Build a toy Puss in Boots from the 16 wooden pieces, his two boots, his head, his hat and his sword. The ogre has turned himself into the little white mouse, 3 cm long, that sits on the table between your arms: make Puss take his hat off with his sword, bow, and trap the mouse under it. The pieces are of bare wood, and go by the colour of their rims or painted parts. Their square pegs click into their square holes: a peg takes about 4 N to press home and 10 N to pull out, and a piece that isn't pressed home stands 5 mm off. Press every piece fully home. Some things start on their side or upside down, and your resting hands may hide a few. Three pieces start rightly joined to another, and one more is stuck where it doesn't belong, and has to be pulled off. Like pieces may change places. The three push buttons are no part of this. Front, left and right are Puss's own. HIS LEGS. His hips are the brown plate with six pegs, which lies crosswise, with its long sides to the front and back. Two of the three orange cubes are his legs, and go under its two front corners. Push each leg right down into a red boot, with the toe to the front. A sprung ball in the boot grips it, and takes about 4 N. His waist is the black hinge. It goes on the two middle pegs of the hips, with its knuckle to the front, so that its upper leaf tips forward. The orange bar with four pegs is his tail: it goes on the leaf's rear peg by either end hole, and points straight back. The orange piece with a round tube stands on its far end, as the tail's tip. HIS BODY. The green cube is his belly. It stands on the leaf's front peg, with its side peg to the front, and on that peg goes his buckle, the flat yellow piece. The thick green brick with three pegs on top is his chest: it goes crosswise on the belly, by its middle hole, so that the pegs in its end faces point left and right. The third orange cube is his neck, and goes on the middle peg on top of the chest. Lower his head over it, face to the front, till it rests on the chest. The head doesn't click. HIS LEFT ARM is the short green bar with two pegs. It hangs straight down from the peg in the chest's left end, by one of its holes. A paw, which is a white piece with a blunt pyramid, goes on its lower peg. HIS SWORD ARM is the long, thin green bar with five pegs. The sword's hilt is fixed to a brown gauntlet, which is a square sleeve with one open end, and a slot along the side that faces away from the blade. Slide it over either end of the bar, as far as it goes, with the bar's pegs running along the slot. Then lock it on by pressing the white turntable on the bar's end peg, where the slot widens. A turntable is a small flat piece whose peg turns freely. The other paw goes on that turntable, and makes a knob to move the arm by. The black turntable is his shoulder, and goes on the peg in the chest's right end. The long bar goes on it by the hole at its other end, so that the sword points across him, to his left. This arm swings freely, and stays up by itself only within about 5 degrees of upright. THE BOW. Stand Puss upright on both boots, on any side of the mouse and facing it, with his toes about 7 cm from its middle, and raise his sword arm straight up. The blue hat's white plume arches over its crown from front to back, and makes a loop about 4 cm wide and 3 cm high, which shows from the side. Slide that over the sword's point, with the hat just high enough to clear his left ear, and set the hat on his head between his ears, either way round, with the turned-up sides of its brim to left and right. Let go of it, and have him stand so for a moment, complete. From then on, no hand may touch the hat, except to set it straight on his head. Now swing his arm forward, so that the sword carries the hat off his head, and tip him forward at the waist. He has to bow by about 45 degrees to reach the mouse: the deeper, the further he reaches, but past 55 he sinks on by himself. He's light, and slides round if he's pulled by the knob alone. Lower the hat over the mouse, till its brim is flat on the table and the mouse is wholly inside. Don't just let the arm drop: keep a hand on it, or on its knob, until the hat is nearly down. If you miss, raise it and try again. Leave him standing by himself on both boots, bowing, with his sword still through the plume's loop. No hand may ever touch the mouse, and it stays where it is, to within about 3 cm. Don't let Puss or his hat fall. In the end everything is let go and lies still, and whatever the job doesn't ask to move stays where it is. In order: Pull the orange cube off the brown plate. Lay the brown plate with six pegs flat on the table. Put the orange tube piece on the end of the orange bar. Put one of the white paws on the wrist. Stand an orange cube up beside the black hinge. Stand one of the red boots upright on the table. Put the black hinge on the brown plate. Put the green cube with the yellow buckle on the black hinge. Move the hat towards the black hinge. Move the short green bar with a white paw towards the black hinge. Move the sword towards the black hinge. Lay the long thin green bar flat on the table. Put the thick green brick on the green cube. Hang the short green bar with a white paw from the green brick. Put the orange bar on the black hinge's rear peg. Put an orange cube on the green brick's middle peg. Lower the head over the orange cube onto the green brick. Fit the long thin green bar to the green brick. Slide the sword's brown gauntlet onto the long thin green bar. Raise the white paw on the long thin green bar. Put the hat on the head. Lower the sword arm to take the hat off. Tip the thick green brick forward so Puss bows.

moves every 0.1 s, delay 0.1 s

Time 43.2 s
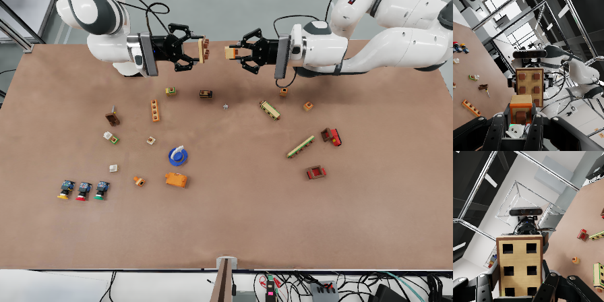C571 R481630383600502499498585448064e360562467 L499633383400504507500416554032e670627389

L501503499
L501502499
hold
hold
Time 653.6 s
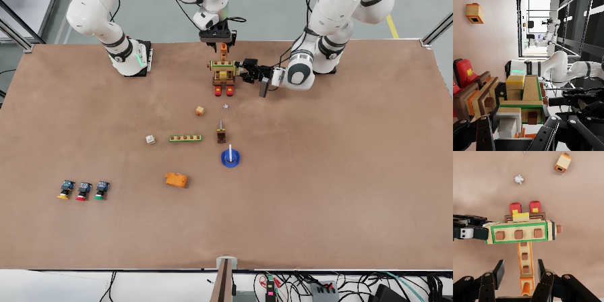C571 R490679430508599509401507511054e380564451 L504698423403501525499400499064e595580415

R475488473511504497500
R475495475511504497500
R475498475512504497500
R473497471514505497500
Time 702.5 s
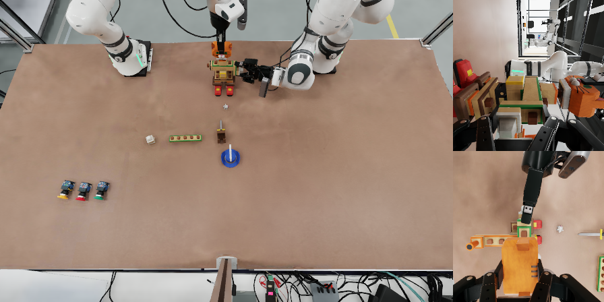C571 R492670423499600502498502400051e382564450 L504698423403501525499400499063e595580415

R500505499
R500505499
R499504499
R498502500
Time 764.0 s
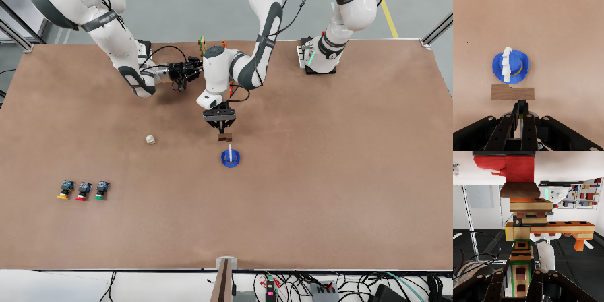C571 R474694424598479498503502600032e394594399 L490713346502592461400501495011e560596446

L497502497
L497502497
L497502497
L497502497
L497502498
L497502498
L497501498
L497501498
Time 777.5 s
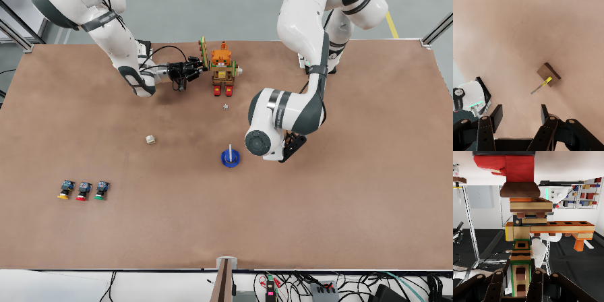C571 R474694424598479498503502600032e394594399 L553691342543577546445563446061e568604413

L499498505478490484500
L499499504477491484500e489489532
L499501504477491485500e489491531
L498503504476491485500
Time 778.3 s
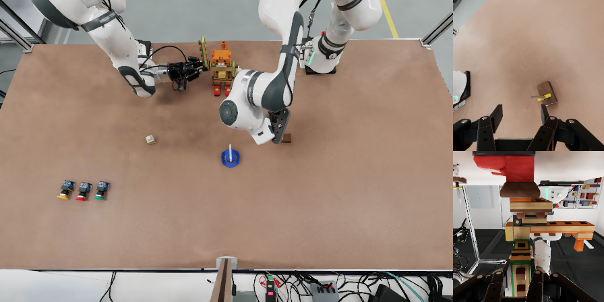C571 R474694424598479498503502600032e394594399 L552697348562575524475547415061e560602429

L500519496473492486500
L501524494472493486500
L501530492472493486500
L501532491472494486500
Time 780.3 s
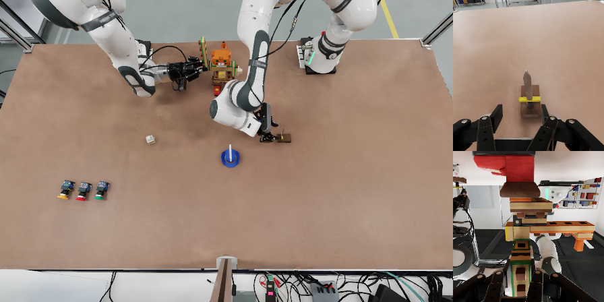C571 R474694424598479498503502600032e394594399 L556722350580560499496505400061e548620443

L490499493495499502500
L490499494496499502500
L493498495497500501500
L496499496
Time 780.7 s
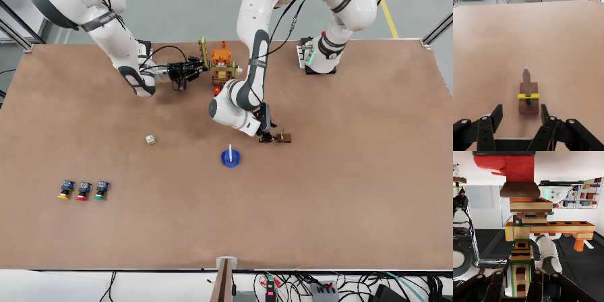C571 R474694424598479498503502600032e394594399 L553722349578562498496501400061e548621443

L499500498
hold
hold
hold
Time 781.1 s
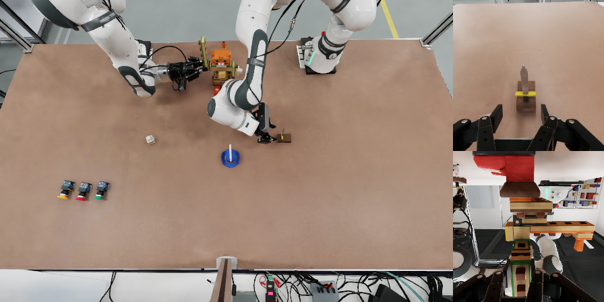C571 R474694424598479498503502600032e394594399 L553722348579562497496500400061e547622444

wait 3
Le505488489
Le511478480
Le516468470
L498498500e522461461
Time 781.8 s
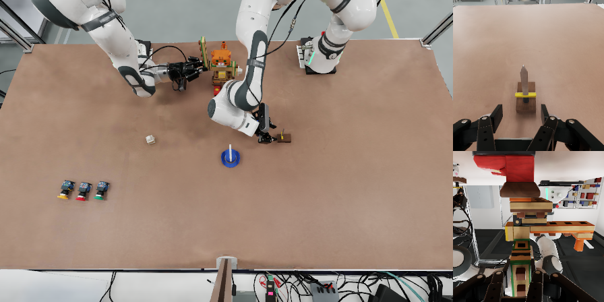C571 R474694424598479498503502600032e394594399 L554723348580560496496500400061e549620441

L496495499501499503500e526458457
L496493499500499504500e529460457
L497494499e529467459
Le527476462
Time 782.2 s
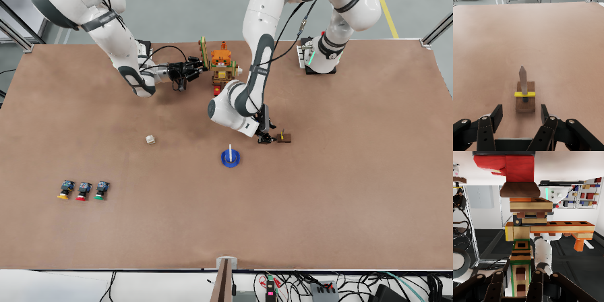C571 R474694424598479498503502600032e394594399 L552721347577563498497500400061e556610429

L504504505e525486463
L506508506500500496500e524493463
L506508505500500496500e525497462
L504505501
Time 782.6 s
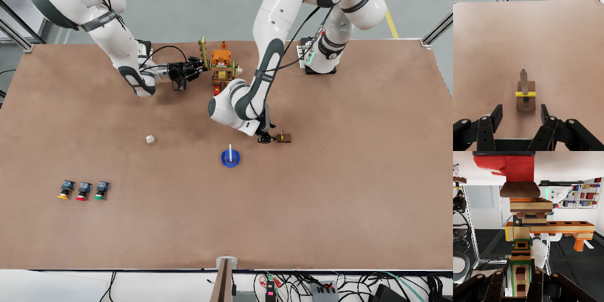C571 R474694424598479498503502600032e394594399 L553722349578562498497501400061e563605419

L501499496
L499494493
L496491493
L495493497
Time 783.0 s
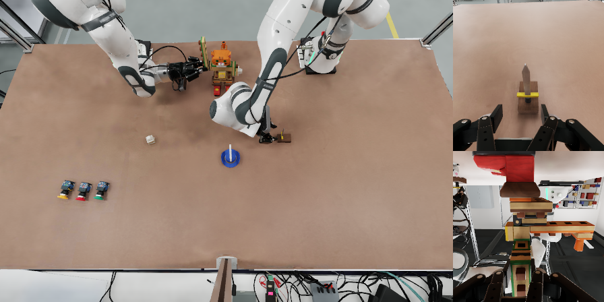C571 R474694424598479498503502600032e394594399 L554723348579562498497501400061e566605414

L496497499
hold
L502503499
L503503499
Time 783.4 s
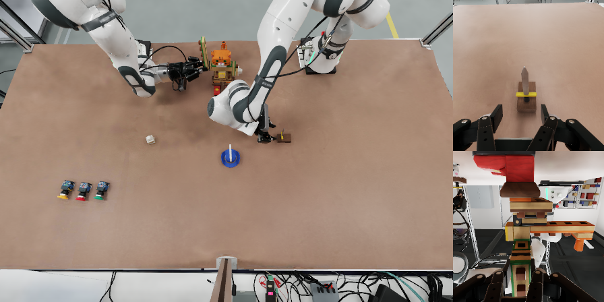C571 R474694424598479498503502600032e394594399 L552721348579562497497500400061e567604414

L502503499
L501503500
L500503501
L499502501
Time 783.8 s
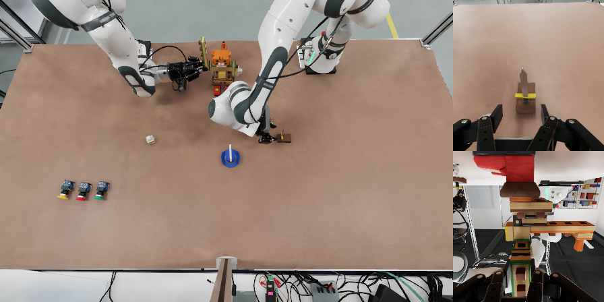C571 R474694424598479498503502600032e394594399 L553722348579562498497500400061e567604413

L500502501
L500502500
L501502500
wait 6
L511509497
L522518494499501500500
L528522494
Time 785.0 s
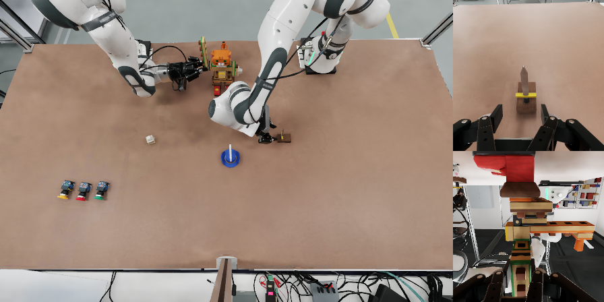C571 R474694424598479498503502600032e394594399 L555723348579561497496500400061e567605413

L530524496
L528521498e500499501
L521516499e498498504
L516511500
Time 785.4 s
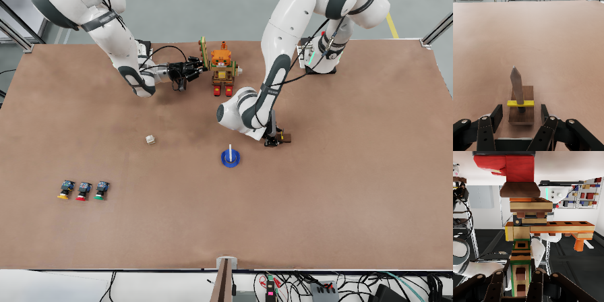C571 R474694424598479498503502600032e394594399 L563730346579561496496499400061e567605412

L509506503
L504504505
L502503505
L502502504e494498510
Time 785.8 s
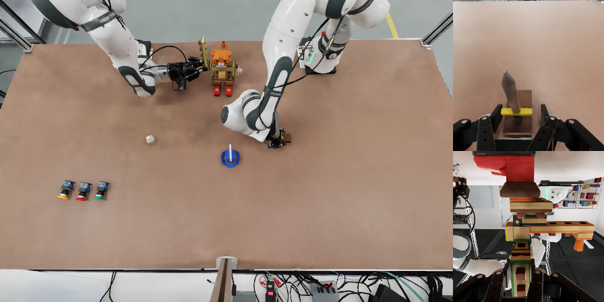C571 R474694424598479498503502600032e394594399 L565732346579561496496499400061e567605413

L501502504e494498510
L501502505
L499503506502499502460
L499503507503499502460
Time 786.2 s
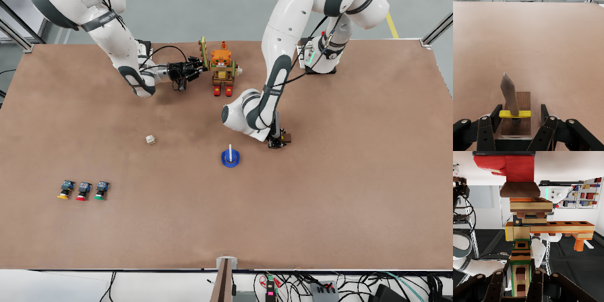C571 R474694424598479498503502600032e394594399 L566732345580560494495497400060e566605414

L500502505502499502460
L501501503502499501460
L500501502501499501462
L500501502501500501462
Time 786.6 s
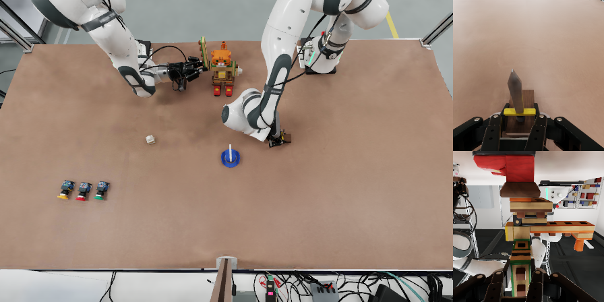C571 R474694424598479498503502600032e394594399 L566732346579561496496499400039e565605415

L500501502500500501462
L500501502
L500501502
L500501502
L500501502
L500495502
L500489502
L500465502
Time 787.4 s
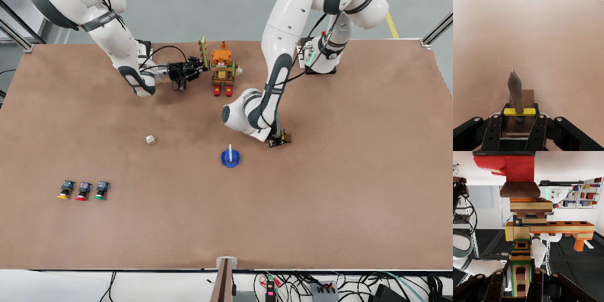C571 R474694424598479498503502600032e394594399 L566732346578562496496499400039e566604416

L500441501
L500443500
L501453500e510476513
L503471501e505486509
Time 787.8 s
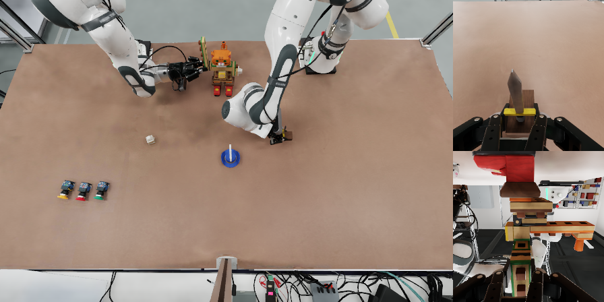C571 R474694424598479498503502600032e394594399 L565721346577564496496499400039e568599418

L505484501500500497490
L504491501500500496490
L502492499500500497490
L501492497
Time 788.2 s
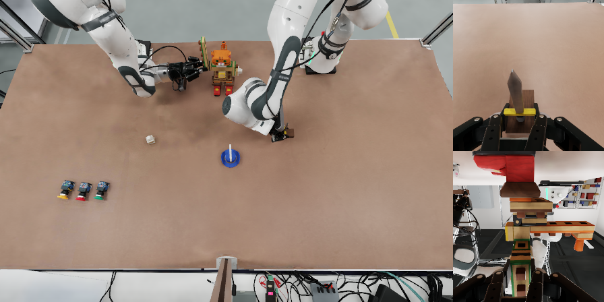C571 R474694424598479498503502600032e394594399 L566719347577563497496499400039e569596419

L500493496
L499494496
L498495496
L497497496
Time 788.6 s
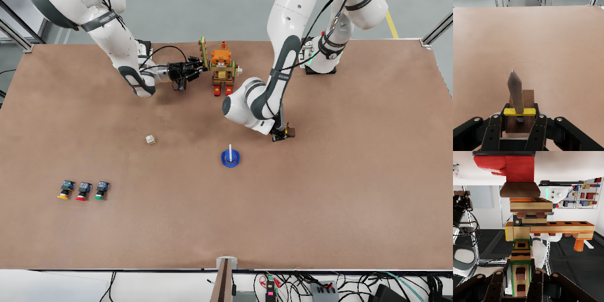C571 R474694424598479498503502600032e394594399 L566718347578562497497499400039e569596420

L498498497
L499500498
hold
hold
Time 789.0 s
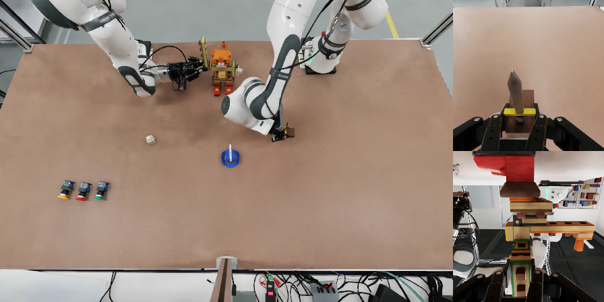C571 R474694424598479498503502600032e394594399 L566717347578562497497499400039e569596420

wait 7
L493487506501500507490
L484473513501500516490
L470458525501500523490
L462446539502500529490
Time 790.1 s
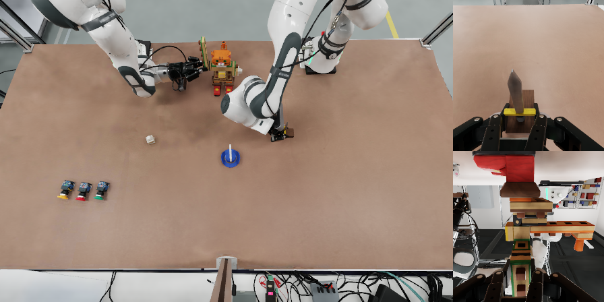C571 R474694424598479498503502600032e394594399 L562714346574567495495498400039e573591422

L457442551503499531490
L456443557504499531490
L457448559504499530490
L456454558504499529490
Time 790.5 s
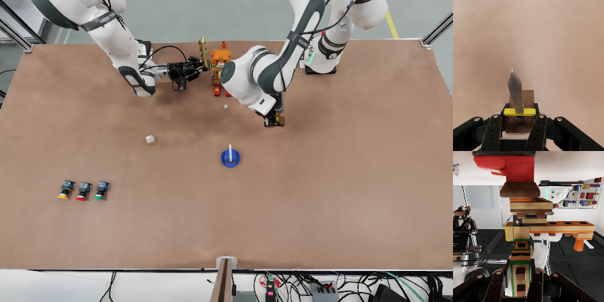C571 R474694424598479498503502600032e394594399 L547696357554584495494498400039e586577430

L455457556504498528490
L454458555503498527490
L453458554503498526490
L452457554503498526490
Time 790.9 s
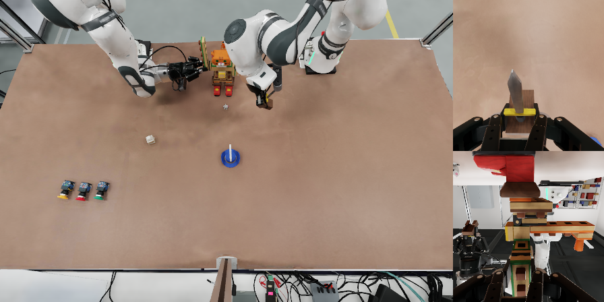C571 R474694424598479498503502600032e394594399 L533683371532595496493498400039e599569438

L452456554503497527490
L452455553502497527490
L453455553502496527490
L453455553503496526490
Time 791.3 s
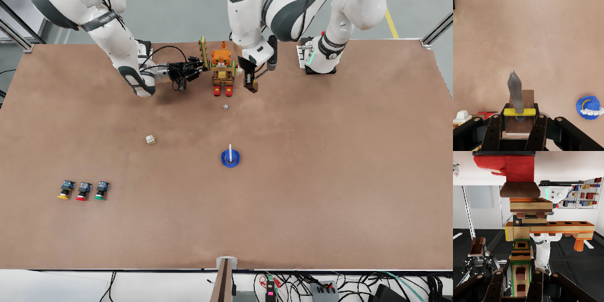C571 R474694424598479498503502600032e394594399 L517671384509600497492498400039e608565444

L453455553503496526490
L452455552503496527490
L452455552504496527490
L452455552504496527490
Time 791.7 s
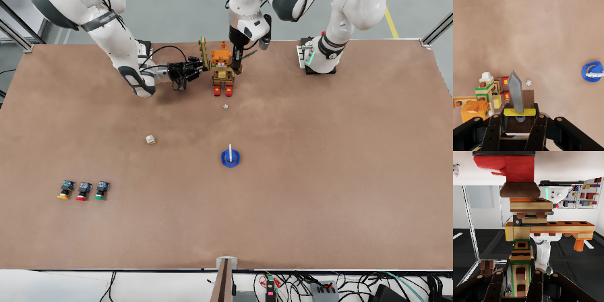C571 R474694424598479498503502600032e394594399 L501659398485599498491497400039e616563448

L459460547504496525490
L465464541504496523490
L470468537504495521490
L480475527504495516490
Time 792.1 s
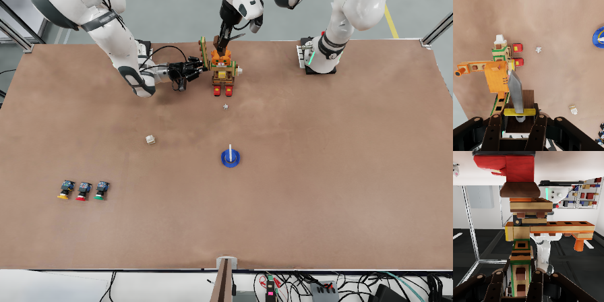C571 R474694424598479498503502600032e394594399 L488649410464593499491496401039e620562451

L482477525504495516490
L483478523505496516490
L483478523505496516490
L486480521504497514490
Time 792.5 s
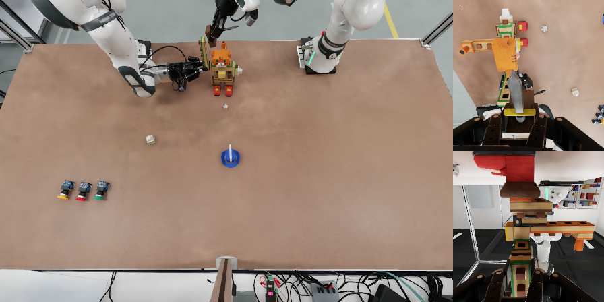C571 R474694424598479498503502600032e394594399 L481645416453588500493496400039e622562451

L490481518503497512490
L493484515503498512490
L495485513504498513490
L497487511504498513490e513500507
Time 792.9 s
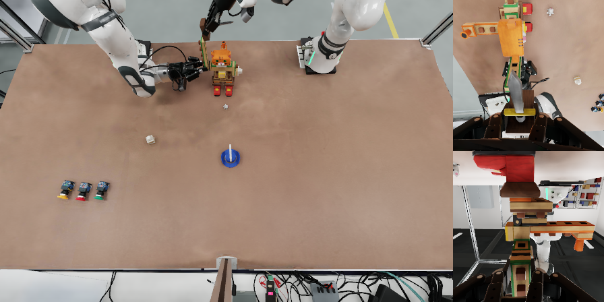C571 R474694424598479498503502600032e394594399 L476643420445583500493496400039e622562452

L498489510503498512490e513500507
L499489508502498511490
L500489506502497511490
L501488503502497510490
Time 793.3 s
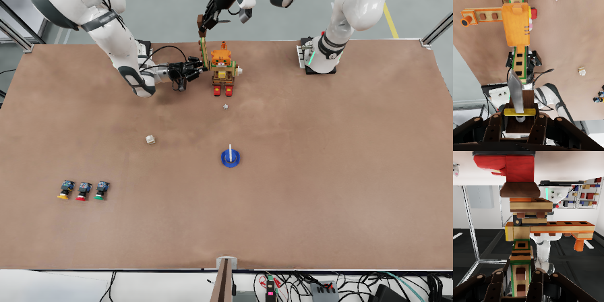C571 R474694424598479498503502600032e394594399 L473642423438578502493496400039e622562452

L504489502502497508490
L505490502502498506490
L506489502503498505490
L506489501503498504490
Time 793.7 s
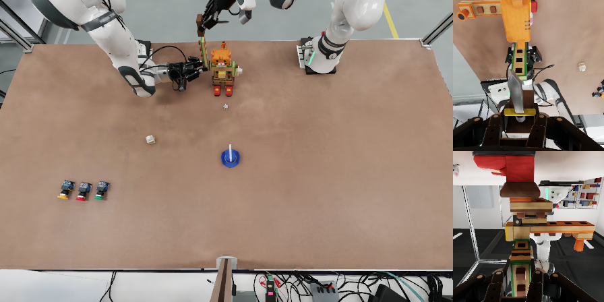C571 R474694424598479498503502600032e394594399 L472642423435576501493496400039e622562453

L506489500503497504490
L506491500502498503490
L505494501
L504497501
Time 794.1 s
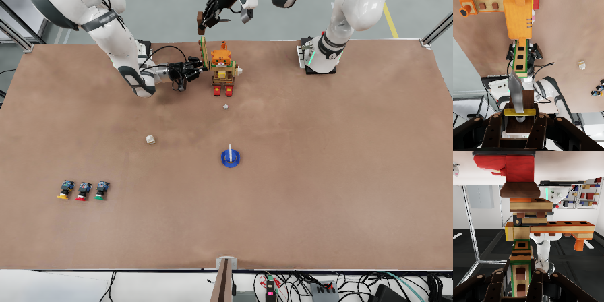C571 R474694424598479498503502600032e394594399 L474640423433574502495498400039e624562453

hold
hold
L497502499
L497501499
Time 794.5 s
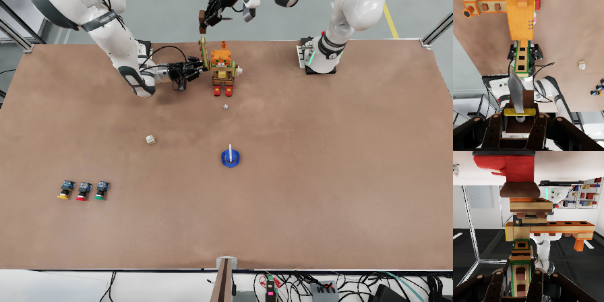C571 R474694424598479498503502600032e394594399 L475639424432574502495498400039e626562453

L497501499
L497501499
L497501499
L497501499
L497501499
L497501499
L496508501500499501490
L496514503
L496518504
L498517503
L499514502
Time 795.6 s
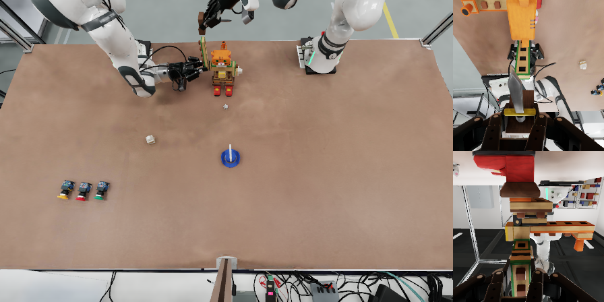C571 R474694424598479498503502600032e394594399 L473643425432573502496498400039e624562453

L500511500
L501510500
L502510500
L502510500
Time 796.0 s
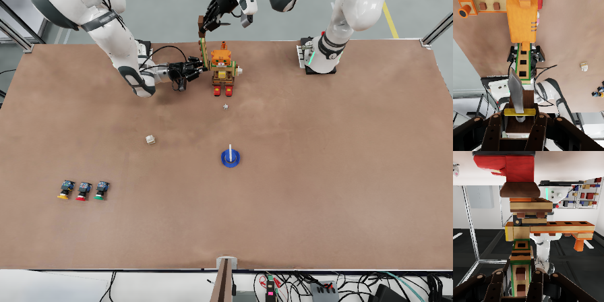C571 R474694424598479498503502600032e394594399 L473646425432573502496498400039e622562452

L501510500
L501508500
L501507500
L501505500
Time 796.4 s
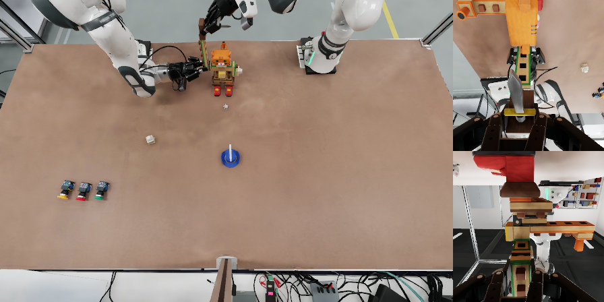C571 R474694424598479498503502600032e394594399 L473648425432573502496498400039e621562452

L501503500
L501502501
hold
hold
hold
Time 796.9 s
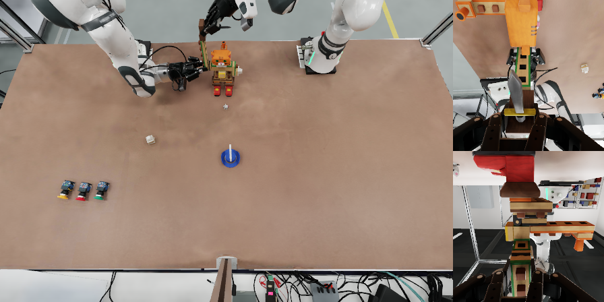C571 R474694424598479498503502600032e394594399 L473648425432573501496498400039e621562452

hold
hold
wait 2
L501502500
L501504500
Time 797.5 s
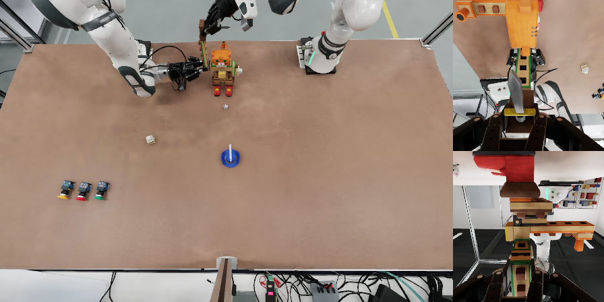C571 R474694424598479498503502600032e394594399 L473649425432573501496498400039e621562452

L501505500
L500505500
L500503499
L499502499
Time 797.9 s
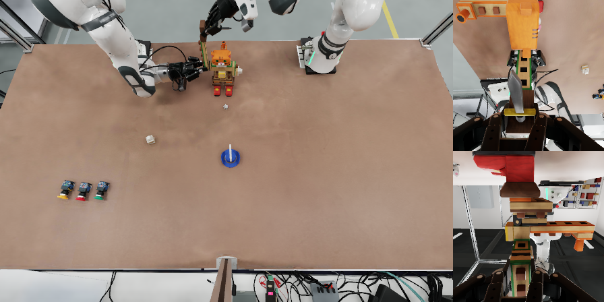C571 R474694424598479498503502600032e394594399 L474650425432573501496498400039e620562452

hold
hold
hold
hold
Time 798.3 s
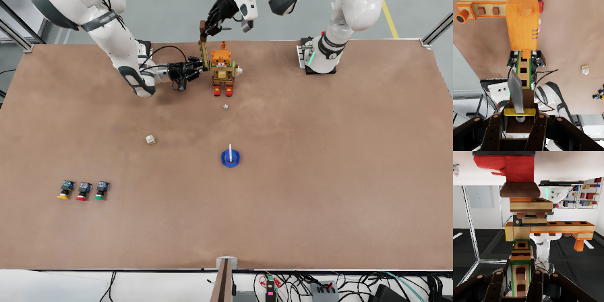C571 R474694424598479498503502600032e394594399 L474650425432573501496498400039e620562452

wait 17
L500501500
hold
L500503500
L500504500
L500505500
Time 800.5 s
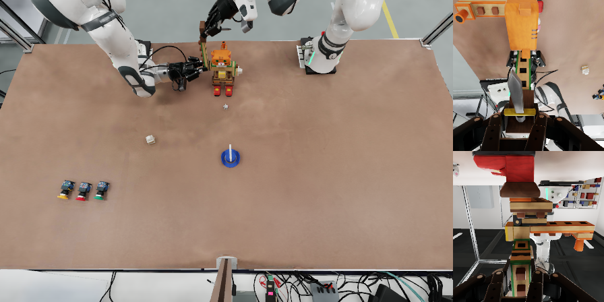C571 R474694424598479498503502600032e394594399 L474651425432573502496498400039e620562452

L500506500
L500507500
L500509500
L500509500
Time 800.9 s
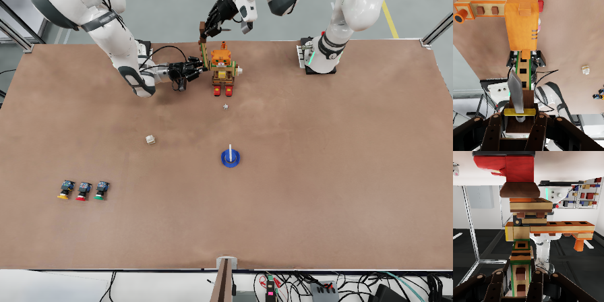C571 R474695424598479498503502600032e394594399 L473651425431573502496498400039e619562452

L501508500
L501508500
L501508500
L501508500
L501508500
L501508500
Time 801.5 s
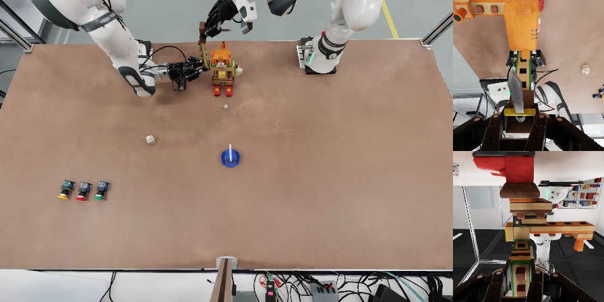C571 R474695424598479498503501600032e394594399 L473651425431572501496498400039e619562452

L502508500
L502507500
L503507500
L503507500
L503507500
L503507500
L503501500
L502495500
L502491500
L502487500
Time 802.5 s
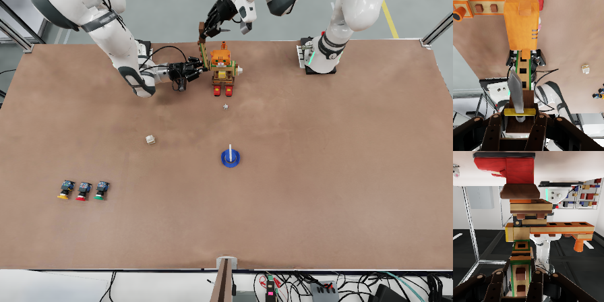C571 R474695424598479498503502600032e394594398 L473651425431572501496498400039e618562452

L502487500
L502486500
L503488500
L503489500
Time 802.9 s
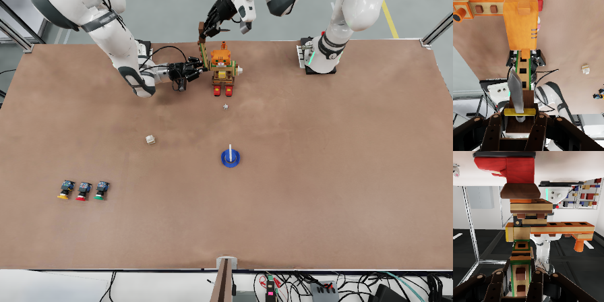C571 R474695424598479498503502600032e394594398 L473651425432573501495498400039e618562452

L503489500
L503489500
L503489500
L503489500
L503489500
L503489500
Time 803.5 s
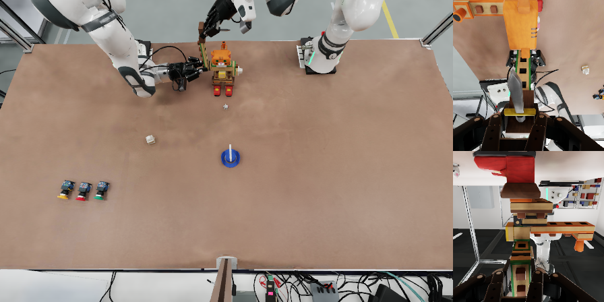C571 R474695424598479498503502600032e394594398 L472651424432574501496498400039e619562452

L503490501
L503492502
L503495502
L503499502
